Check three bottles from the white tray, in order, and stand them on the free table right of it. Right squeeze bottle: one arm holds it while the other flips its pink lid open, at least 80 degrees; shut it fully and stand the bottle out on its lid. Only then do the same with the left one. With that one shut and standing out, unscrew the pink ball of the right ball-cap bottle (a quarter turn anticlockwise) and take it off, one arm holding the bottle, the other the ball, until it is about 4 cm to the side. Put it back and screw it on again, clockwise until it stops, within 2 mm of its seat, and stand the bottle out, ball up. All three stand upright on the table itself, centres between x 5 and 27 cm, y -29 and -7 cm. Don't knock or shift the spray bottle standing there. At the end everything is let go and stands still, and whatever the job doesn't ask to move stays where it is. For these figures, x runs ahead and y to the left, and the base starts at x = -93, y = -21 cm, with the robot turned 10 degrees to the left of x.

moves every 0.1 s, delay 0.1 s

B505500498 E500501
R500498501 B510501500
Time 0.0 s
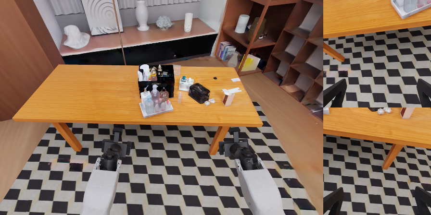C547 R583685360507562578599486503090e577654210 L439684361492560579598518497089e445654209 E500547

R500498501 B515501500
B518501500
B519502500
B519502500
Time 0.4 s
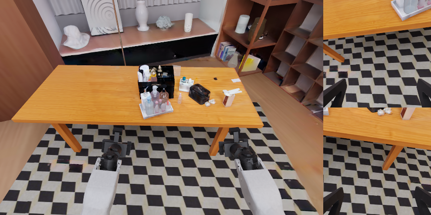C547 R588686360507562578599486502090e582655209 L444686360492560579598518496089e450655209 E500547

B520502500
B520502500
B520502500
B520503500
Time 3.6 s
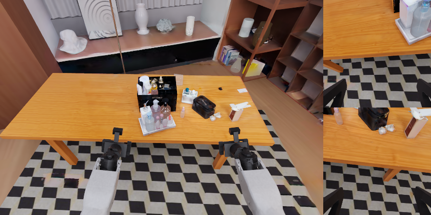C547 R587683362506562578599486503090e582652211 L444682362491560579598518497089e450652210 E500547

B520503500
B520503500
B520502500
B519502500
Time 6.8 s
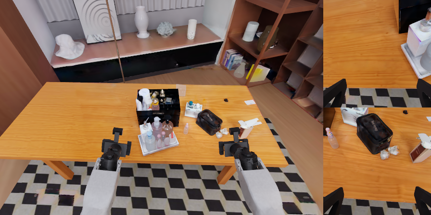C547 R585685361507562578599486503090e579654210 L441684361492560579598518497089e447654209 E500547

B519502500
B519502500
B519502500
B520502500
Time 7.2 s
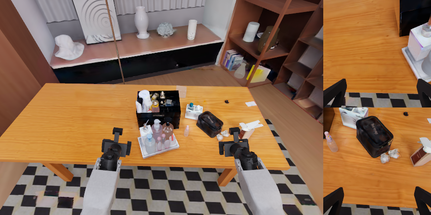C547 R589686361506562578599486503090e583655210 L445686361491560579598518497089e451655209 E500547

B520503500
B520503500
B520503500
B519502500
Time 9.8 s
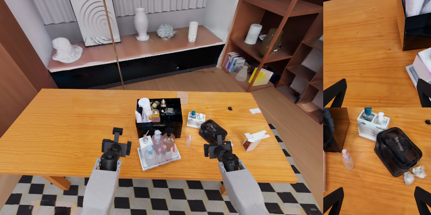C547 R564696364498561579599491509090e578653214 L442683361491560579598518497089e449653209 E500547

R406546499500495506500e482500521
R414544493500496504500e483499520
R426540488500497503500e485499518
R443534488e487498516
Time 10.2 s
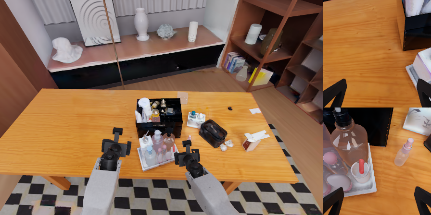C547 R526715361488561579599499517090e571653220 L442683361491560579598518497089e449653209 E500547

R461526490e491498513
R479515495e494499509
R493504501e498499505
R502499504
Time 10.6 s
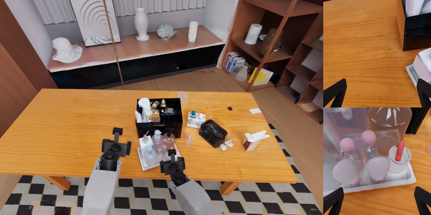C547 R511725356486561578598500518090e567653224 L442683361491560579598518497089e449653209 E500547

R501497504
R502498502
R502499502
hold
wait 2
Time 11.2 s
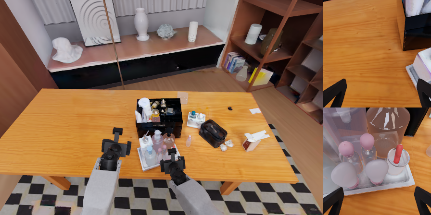C547 R511724357486560578598500518090e567653225 L442683361491560579598518497089e449653209 E500547

hold
hold
R497506507499499500465
R494512515499499500465
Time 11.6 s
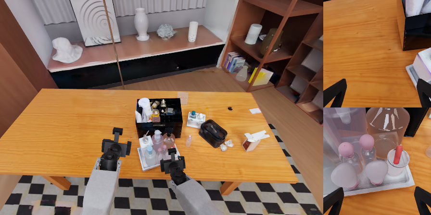C547 R511724357486561578598499518083e567653226 L442683361491560579598518497089e449653209 E500547

R492515523500500500479
R488512527
R488509522
R492507517
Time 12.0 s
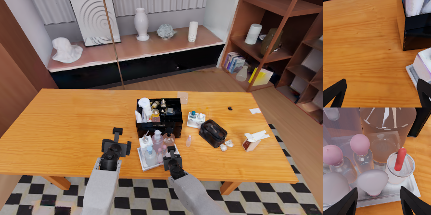C547 R510731365487561578598499517054e563651234 L442683361491560579598518497089e449653209 E500547

R495506509
R496505504
R497503501e502499506
R496501500e503499504
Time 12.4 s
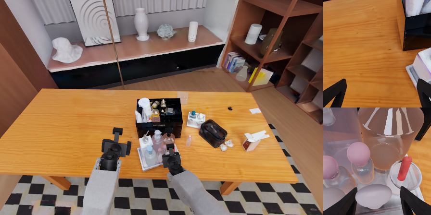C547 R509733369487561578599499517054e560649240 L442683361491560579598518497089e449653209 E500547

R497499501
hold
hold
hold
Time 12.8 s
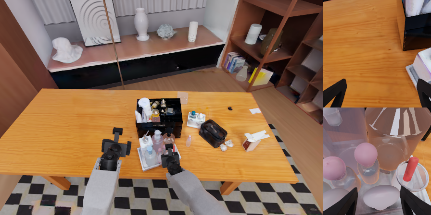C547 R508733368486561578598500518054e560649241 L442683361491560579598518497089e449653209 E500547

hold
R500500500500500500460 L500500500500500500460
R500500500500500500460 L500500500500500500460
R500500500500500500460 L500500500500500500470
R500500500500500500461 L500500500500500500491
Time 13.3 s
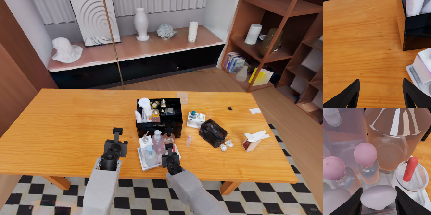C547 R508733369486561578598500518040e560649241 L442683361491560579598518497049e449653209 E500547

R500500500500500500461
hold
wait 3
R500491499 L508501496502502502500
R500482499 L516502492504505504500
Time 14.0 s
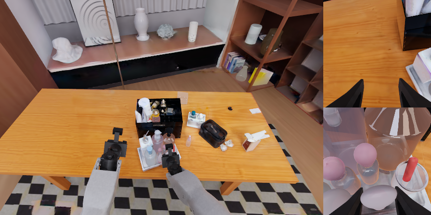C547 R508732369486561578598500518040e561649240 L442683361491560580598518497044e449653208 E500547

R502469495 L531506483508509507500
R503464489 L538510477510512510500
R510463479499499506490 L546513470512514512500
R516463474498499511490 L549512469513515513500
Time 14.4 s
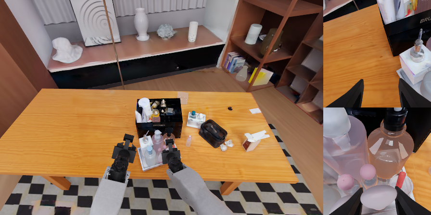C547 R508718368485560579598501518040e566651235 L457684356498548588595530486044e446652200 E500547

R527475477498499516490 L549513470514516513500
R531486482498499520490 L549513473514516513500
R533493486497499522490 L545516480514516513500
R532493488497499522490 L544516486514516513500
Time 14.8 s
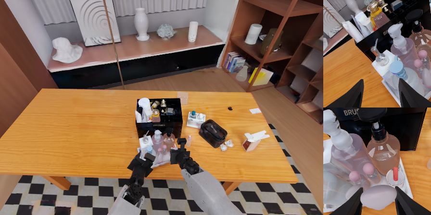C547 R517707362469556577595526519040e577653224 L479688345512529595583550474044e442650192 E500547

R529493490497498523490 L542518494514516513500
R528492490498498523490 L541516502515516513500
R530493490497499522490 L539515509516515513500
R530494489497499523490 L538516513516515513500
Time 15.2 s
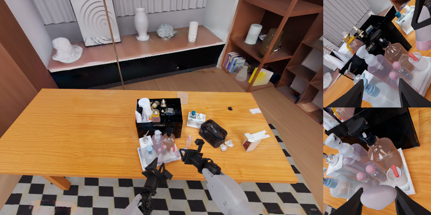C547 R529703359450545574580557520039e586652218 L498696341531514594565569468044e439650197 E500547

R528494489497498523490 L538519515515515513500
R528495490497498523490 L539519517515516513500
R529496490497499522490 L543512520514514511500
R529496491497499521490 L551505522512512509500
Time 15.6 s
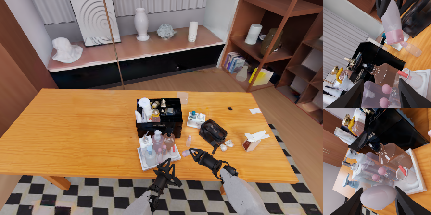C547 R540698357436527572556581520039e591651215 L514705344550503586543586472044e442652212 E500547

R522497491497499517490 L546493520508506504500
R517499493497499514490 L540486516503502501500
R511500494498499510490 L526486511
R507500496499499507490 L518494505
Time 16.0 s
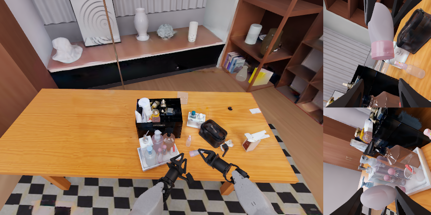C547 R549696355430514570535592517039e593651215 L531702351557498582536591477044e450652224 E500547

R504500497499500503490 L510499502
R501500499 L506501502
L504501501
R499500498 L502501501
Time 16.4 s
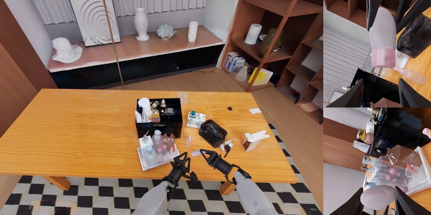C547 R551696354430512570532593516039e594651215 L534702351557498582536590477044e452652224 E500547

R499500498 L502499501
R499500498 L502499501
R499501498
hold
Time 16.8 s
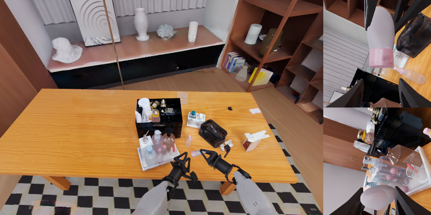C547 R551696354430512570532593516039e594651215 L534702351557499582535591477044e452652225 E500547

hold
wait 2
L505499501
L511498502
L512496502
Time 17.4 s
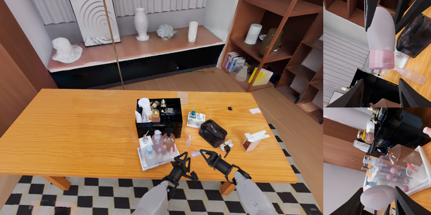C547 R551696354429512570531594516039e594651214 L535702352557499582535591477044e453652225 E500547

L510496501
L504498501
L502499501
hold
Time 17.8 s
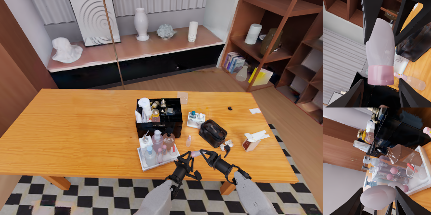C547 R551696354429512570531594516039e594651214 L539701352557499582535591477044e455652226 E500547

hold
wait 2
L500501500500500500478
L500501500500500500478
L500500500500500500489
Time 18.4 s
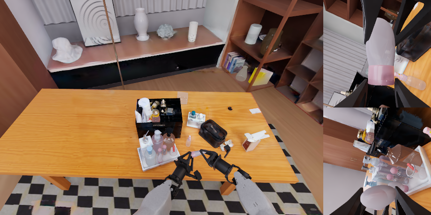C547 R551696354429512570531594516039e594651214 L539701352557499582535591477032e455652226 E500547

L500500500501500499493
L500500500501500499493
L500500500500500500493
hold
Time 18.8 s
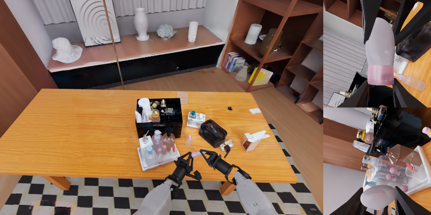C547 R551696354430512570532593516039e594651214 L539701352557499582535591477030e455652226 E500547

hold
R500500502501496500490 L499500500503503502490
R500499503501492499490 L499501500505507504490
R500498506500487497490 L499499502507512507490
R499496510501484495490 L497498504509515509504
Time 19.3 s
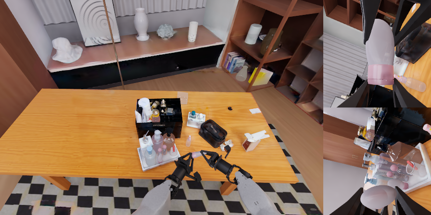C547 R551697353425511566530594518039e597650218 L539702352561497579531593479030e453652228 E500547

R499494513502481494490 L497498504511518513490
R500493515503480494490 L497497506512519514493
R500493516503478494490 L497497506511520517493
R499492517503477494490 L496496508511520518493
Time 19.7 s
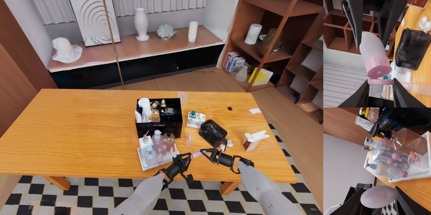C547 R551697355411516544530592527039e605645232 L538702351579500561510599488030e444649238 E500547

R497492517502477493490e514473562 L495496508510519518490
R496493517502476493490e509471565 L496496508508518519490
R497493516502477494490e502470563 L497495507506516518490
R496493516502477494490e495470563 L498495506506515516504
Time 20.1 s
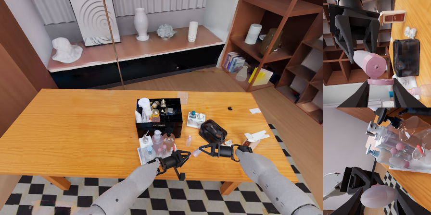C547 R549696358404520520526590536039e609638250 L537702352591514538484599500030e436643250 E500547

R496493514502480494490e492473555 L499496506504511513500
R497493514502483495490e489477547 L500496506503508510490
R498493511502489496490e491485531 L500496505502504505490
R497493509502496499490 L499496505
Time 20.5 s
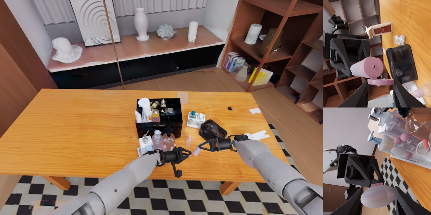C547 R549695360403526499523588542039e608631264 L537701353593528526469595509030e433639257 E500547

R497496504 L500498501500500500504
R497500500 L500501498
R498501499 L500501498499500500490
R498500499
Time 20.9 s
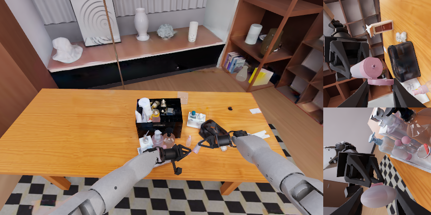C547 R548693363404527498523587544039e607629268 L537700355592528526469594510030e433638259 E500547

hold
L500501499500500500504
hold
L500500500500500500490
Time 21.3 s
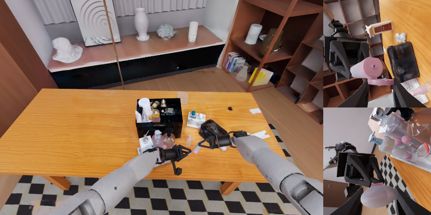C547 R548694362404526498523587544039e607629268 L537700355592528526468594510030e433638258 E500547

hold
R500500500500503500490 L500500500499497497490
R501501499499506501490 L501500499498495494504
R503502495499510502490 L501504496497492491500
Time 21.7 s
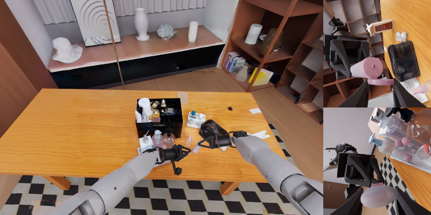C547 R548693363403525500523587543039e607630266 L536699355592526528470595509030e433639257 E500547

R506505492499512502490 L504505494496490489490
R507507489498515503490 L506506492495488487490
R507508487498517503490 L506506492493486485504
R507508486498519504490 L506507492492484484500
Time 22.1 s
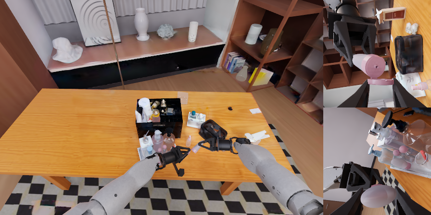C547 R548693362404521518526589538039e609636254 L536699356590512542486599501030e436643251 E500547

R506509485498520504490 L506507491491483483490
R505508485498522505490e498518447 L505506491490483483490
R504508485499523505490e493517446 L504506491489483484504
R504506486499522504490e487516448 L505504492488483486500
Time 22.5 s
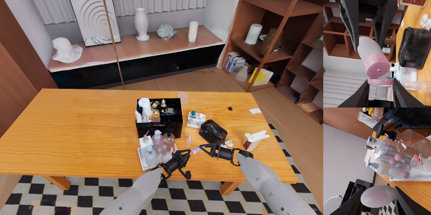C547 R550694359411516542530591528039e609643236 L537700355578499562510599489030e444648240 E500547

R504504488499521504490e482515452 L506503493488483487490
R502505489499519504490 L505504494489486489490
R500506490499516503490 L505504494490488491504
R498505491499511502490 L505503495492490494500
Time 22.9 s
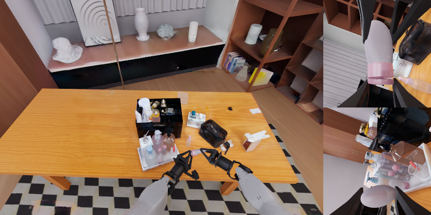C547 R551695355425512565530593518039e603648220 L538700353562497578530593480030e452652230 E500547

R498503494500508501490 L503499497494491495490
R500501497500504501490 L503497499497495496490
L504497500499499497504
L503497501
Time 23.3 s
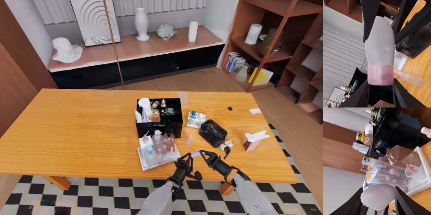C547 R550697353432512572531594515039e598650214 L538702352554500584536590477030e456653225 E500547

L503498501
L502497502500500499490
L502497502
L501497502500500499504
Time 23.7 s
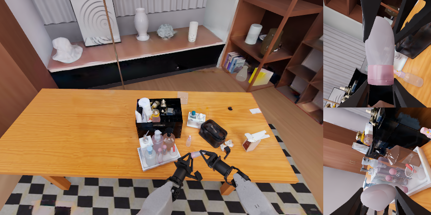C547 R551697353432512572532594515039e598650214 L538702352554500584537590476030e456653225 E500547

L501497502
L501498501500500499490
hold
L500499501500500500504
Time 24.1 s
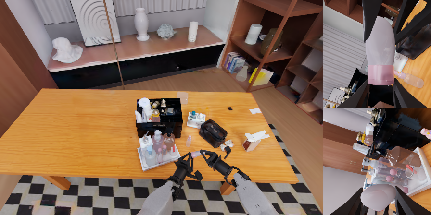C547 R551696354432511573531594515039e598650214 L539702352554500584537590476030e456653225 E500547

hold
L500500500500500500516
L500500500500500500516
R500502500 L500501500500500501511
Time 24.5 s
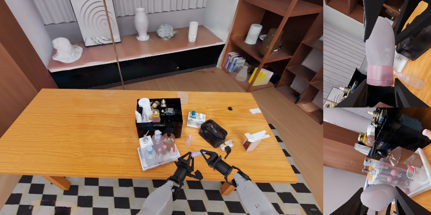C547 R551695354432510573530594516039e598650214 L539701352554499584539589476039e456653225 E500547

R500503500 L498503499
R500502500 L499503498
L499503498
L499502499
